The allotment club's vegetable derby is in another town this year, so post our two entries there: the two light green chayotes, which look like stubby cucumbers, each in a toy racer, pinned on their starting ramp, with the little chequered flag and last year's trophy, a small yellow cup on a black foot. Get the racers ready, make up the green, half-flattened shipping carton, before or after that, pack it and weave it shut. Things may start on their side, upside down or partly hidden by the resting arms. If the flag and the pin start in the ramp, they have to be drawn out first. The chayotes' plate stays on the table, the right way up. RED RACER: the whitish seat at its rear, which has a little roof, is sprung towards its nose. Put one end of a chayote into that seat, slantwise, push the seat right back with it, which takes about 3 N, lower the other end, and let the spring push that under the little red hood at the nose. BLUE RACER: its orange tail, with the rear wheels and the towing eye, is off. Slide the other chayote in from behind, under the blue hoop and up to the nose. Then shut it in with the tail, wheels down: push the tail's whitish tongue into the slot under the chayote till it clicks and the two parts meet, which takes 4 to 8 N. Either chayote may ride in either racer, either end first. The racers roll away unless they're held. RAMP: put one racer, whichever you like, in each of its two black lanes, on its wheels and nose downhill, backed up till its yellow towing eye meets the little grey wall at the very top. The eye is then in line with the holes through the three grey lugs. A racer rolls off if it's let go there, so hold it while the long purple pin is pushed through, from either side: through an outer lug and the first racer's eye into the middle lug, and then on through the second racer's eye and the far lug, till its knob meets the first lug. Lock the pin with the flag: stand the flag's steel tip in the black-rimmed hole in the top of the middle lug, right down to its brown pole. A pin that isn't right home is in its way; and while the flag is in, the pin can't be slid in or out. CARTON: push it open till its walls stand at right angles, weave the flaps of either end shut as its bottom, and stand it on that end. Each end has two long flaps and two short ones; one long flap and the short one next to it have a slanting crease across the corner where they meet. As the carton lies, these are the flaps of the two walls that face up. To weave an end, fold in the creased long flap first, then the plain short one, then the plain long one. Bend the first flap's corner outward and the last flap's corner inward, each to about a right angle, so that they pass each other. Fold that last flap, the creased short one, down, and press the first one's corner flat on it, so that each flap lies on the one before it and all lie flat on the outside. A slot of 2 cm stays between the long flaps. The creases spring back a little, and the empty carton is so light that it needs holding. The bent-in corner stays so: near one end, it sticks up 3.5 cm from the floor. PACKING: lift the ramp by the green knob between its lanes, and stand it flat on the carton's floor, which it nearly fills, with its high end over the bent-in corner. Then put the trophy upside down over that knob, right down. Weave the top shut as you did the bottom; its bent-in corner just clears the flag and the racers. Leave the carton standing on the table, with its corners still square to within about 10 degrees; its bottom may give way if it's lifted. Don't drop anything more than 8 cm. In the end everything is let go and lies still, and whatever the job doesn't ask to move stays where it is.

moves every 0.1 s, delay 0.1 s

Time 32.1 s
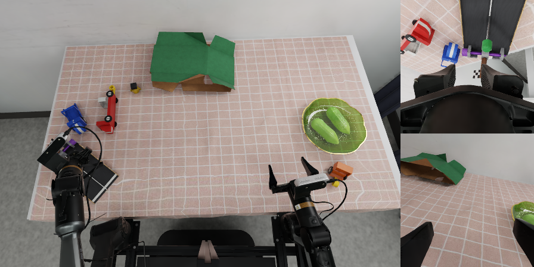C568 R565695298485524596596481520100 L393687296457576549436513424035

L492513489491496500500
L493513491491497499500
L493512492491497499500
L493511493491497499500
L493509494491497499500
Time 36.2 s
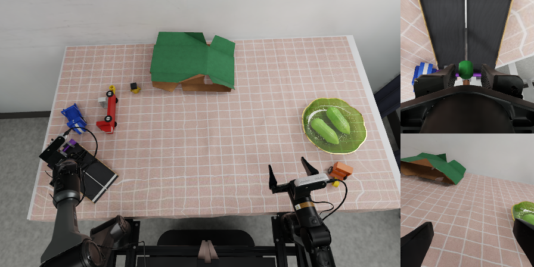C568 R565695298485524596596481520100 L380706298454583533441499419033

L503503494498500499469
L503503493498499499473
L503503492498499499482
L504503493498499499482
L503502492498499499482
L503502492
L507488490498500499490
L511473489498502499490
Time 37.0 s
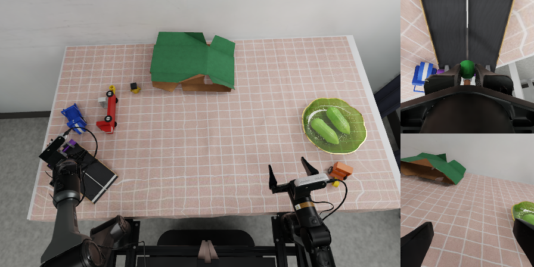C568 R565695298485524596596481520100 L380706298454583533441499419019

L509475492
L519480495501507501490
L530486495503512501490
L540490491503515501490
L531495491501512500490
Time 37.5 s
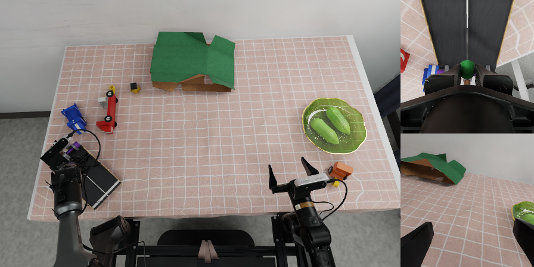C568 R565695298485524596596481520100 L388700294458584534434498425019

L532497494500512500490
L536497499501514500490
L542496501502515500490
L543496503502515500490
L542496504502515501490
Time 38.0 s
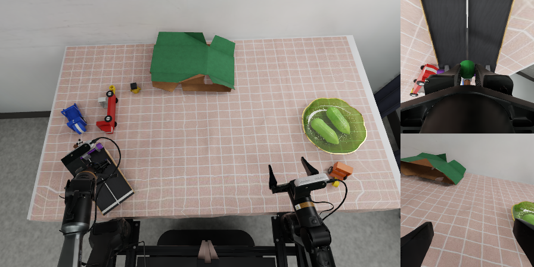C568 R565695298485524596596481520100 L404700292467585542420498440019

L541496506502515501490
L540495508503515501490
L539495510503515501490
L539496511502515501490
L525495509502509501490
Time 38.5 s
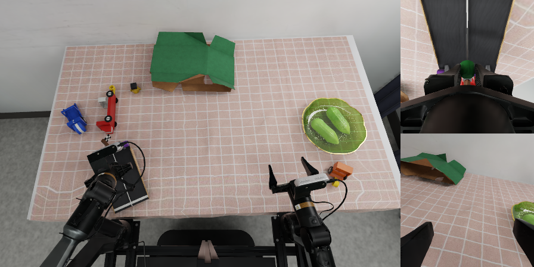C568 R565695298485524596596481520100 L422700294478584550408499461019

L526494512502509500490
L530493515502512500490
L538493519503515500490
L530492516504512500490
L532491518504512499490
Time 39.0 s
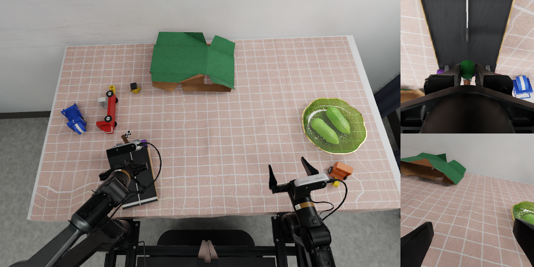C568 R565695298485524596596481520100 L434701298486585551403498477019

L534491520503513499490
L540491523503515499490
L533491519504513499490
L534492519504513499490
L536492521503514499490
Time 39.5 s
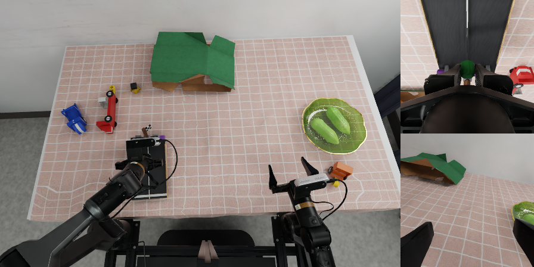C568 R565695298485524596596481520100 L447701304495585553400498493019

L541491524503516499490
L533490520504513499490
L534491519504513498490
L537492521503514498490
L542491524503516498490
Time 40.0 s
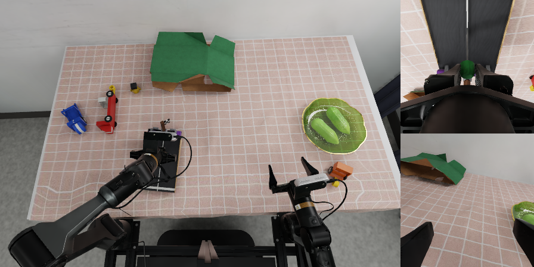C568 R565695298485524596596481520100 L460702311503585553401497510019

L535490519503513497490
L535489520503513497490
L537489522503513497490
L542489525503515497490
L534488520504512497490
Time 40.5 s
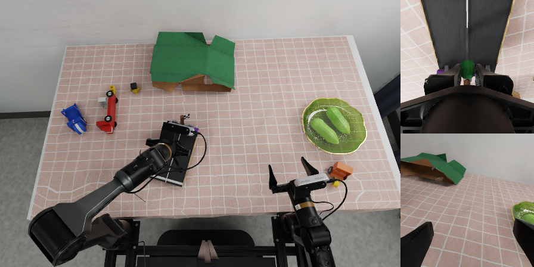C568 R565695298485524596596481520100 L473703318513585551404497529019

L534487521504512497490
L536487523503513497490
L541487527503515497490
L533486521504512496490
L533485522504512495490
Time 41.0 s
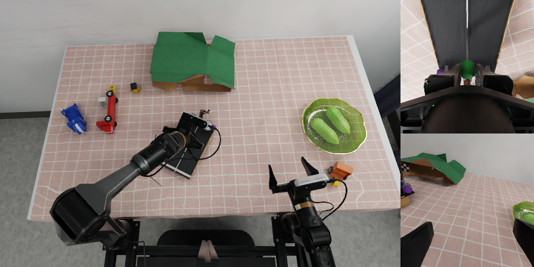C568 R565695298485524596596481520100 L487704326522586547411497546019

L535484524504512496490
L540484528504514496490
L532483521504511496490
L531484520503511496490
L533484521503512497490
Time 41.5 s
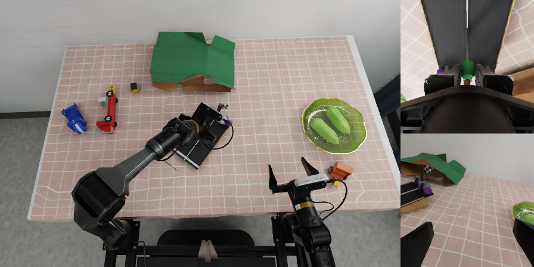C568 R565695298485524596596481520100 L500704334531585543420498561019

L538484525503514497490
L530483519503511496490
L530487519503511496490
L532491520502512496490
L525490516502509497490
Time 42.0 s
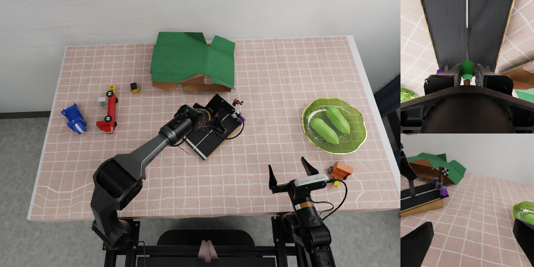C568 R565695298485524596596481520100 L512705343538585537432499573019

R496494503494497496483 L516497508502505497490
R492488505488494493483 L508504501501502498490
R488482510484491490475 L505503500
R487482514483490489483 L503501500
R484484519483490488475 L502501499
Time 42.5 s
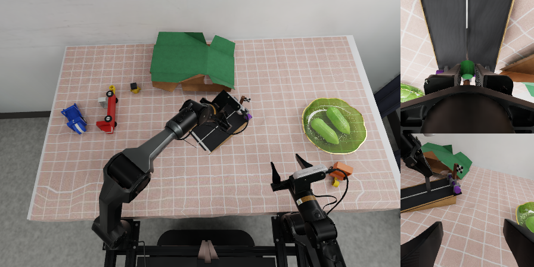C568 R562691300481537591593479528071 L517706346542583536436499577019

R490491514488493492483 L501501498
R496497508494496495492 L501501498
R501502502497496499500 L501501498
R496497510492492498500 L501501498
R489493522488486496483 L502501498500501499522
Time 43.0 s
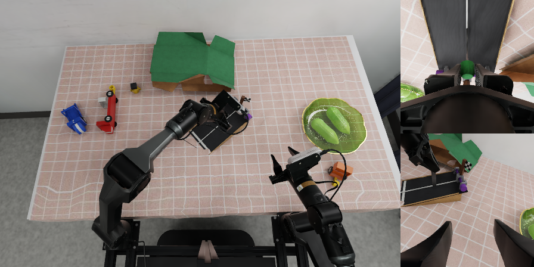C568 R560688304479550584589475537051 L517706346542583536436499577019

R481487532486481496483 L502501498500501499522
R477486539488478498491 L501501498500500499517
R480492540488479498500 L500502496
R487498529491485498500 L500503496
R487501529492486500500 L492491490
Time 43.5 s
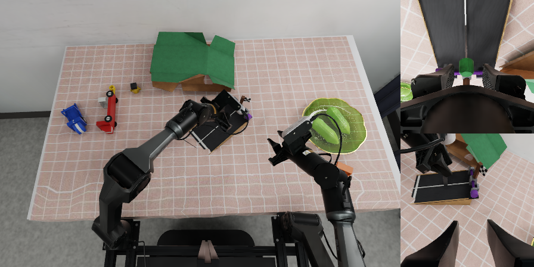C568 R554684317464565567578481560033 L518705347543582538437498577039

R487504532492485501500 L485479485
R488503531493486501500 L483474482
R489507532494486502500 L472480487497496500500
R489509534495485503500 L462491491495492501500
R489511536495485504500 L455499494494490501500
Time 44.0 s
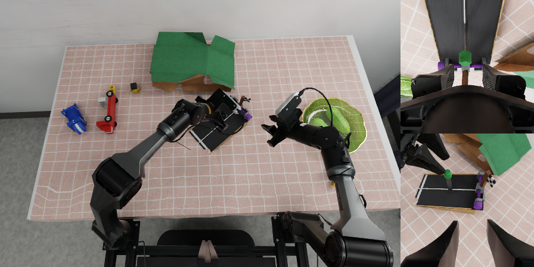C568 R550686331453571552565488575033 L512698344543581539435498576039

R490514536496485505500 L453502496494489502500
R491516535497485506500 L453503498494489502500
R491518534498485507500 L453504498494489502500
R493511522499489506500 L467504496495492501500
R494512520499490506500 L467504496496492501500
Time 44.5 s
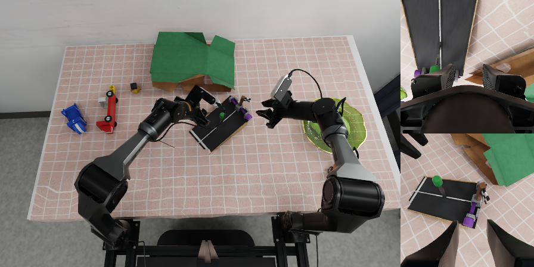C568 R548693347440570540551495586033 L494698346536584541424501565039

R495513521500489506500 L463504496496491501500
R495518526500488507500 L457504497495490501500
R496513517500491506500 L467502498496492501500
R497505507500495504500 L467503497496492501500
R498499501500497503500 L464504496496491501500
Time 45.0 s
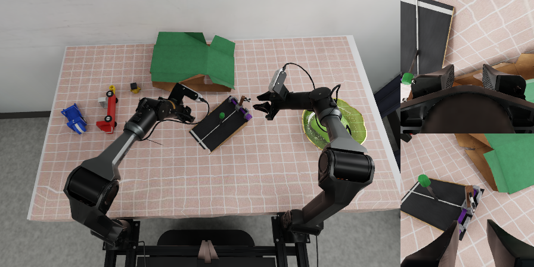C568 R546700356432566532541499591033 L480700348530586542417502555039

R499497499 L458505496495490501500
R499498499 L468504496496492501500
R499498499 L468504495495492501500
R499498499 L464504495495491501500
R499498499 L458505495494490501500
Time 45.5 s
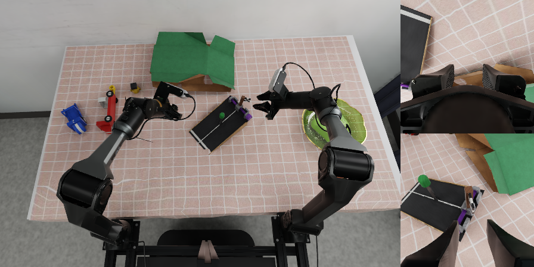C568 R546700356431565532541499591033 L466701350523587543411502545039

R499498499 L468504495495492501500
R499499499 L469504494495492501500
L465504495495491501500
L459505495495490501500
L469504494496492500500
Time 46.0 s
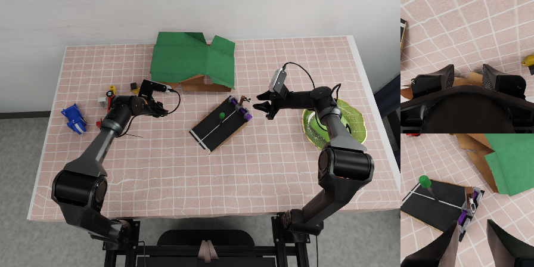C568 R546700356431565531540499592033 L452702352517589543406502533039

L469505494495492500500
L466505494495491500500
L460506495494490501500
L470505496495493500500
L470505497495492500500
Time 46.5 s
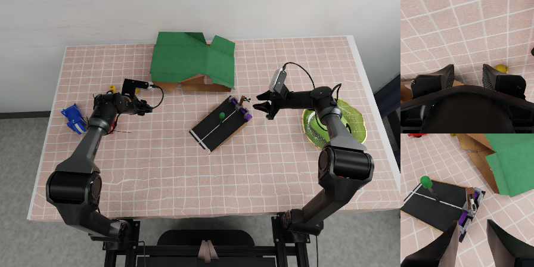C568 R546700356430564530539500592033 L436703353510590541402502520039

L466504498495491500500
L461505499495490501500
L471504498496492500500
L471504498496492500500
L468504498495491500500
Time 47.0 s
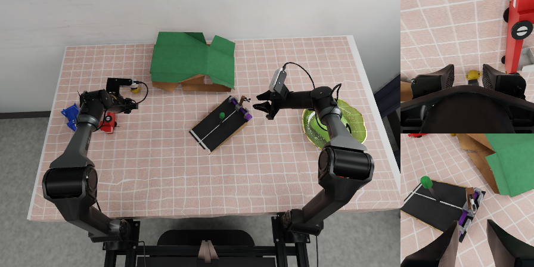C568 R546699356430564530539500592033 L422704354504592539400501508039

L466504498495491500500
L470504497496492500500
L476503497496493500500
L480503497496494500500
L483503497496495499500
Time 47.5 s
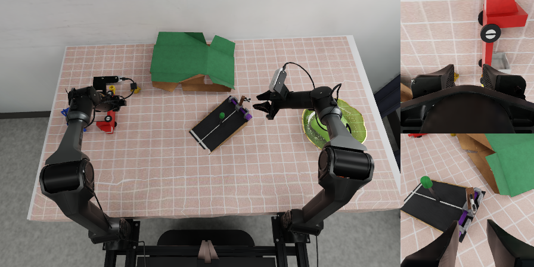C568 R546699356430564530539500592033 L410705356499593537400500497039

L486503496497496499500
L489502496497497499500
L491502496497497499500
L492501497497497500500
L492502496497497500500
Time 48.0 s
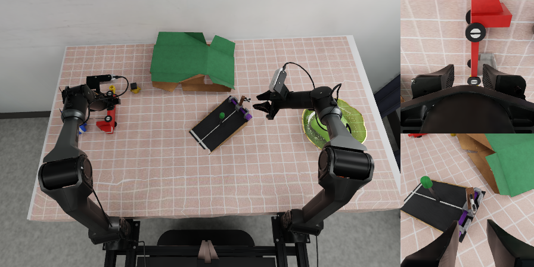C568 R546699356430564530539500592033 L405706357497593536400500492039

L492502496497497499500
L494502496497498499500
L497501495497499499500
L500501495
L501501495
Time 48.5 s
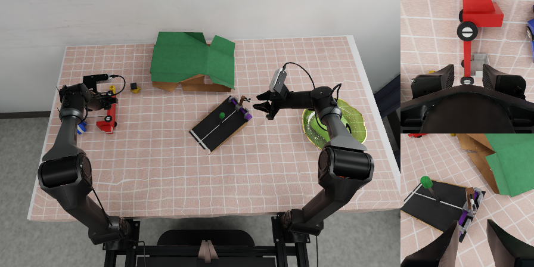C568 R546699356430564530539500592033 L402706357496594535400499490039

L501501495
L501501495
L501501496
L500500497
L500500497
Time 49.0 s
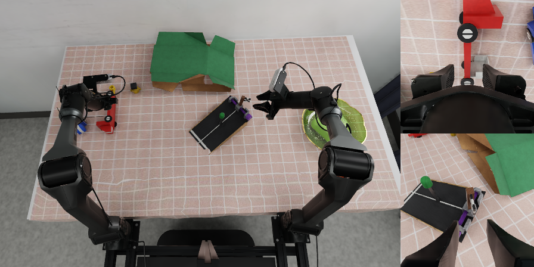C568 R546699356430564530539500592033 L402706356496594534400499490039

L500500498
hold
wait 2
L501500498
hold
hold
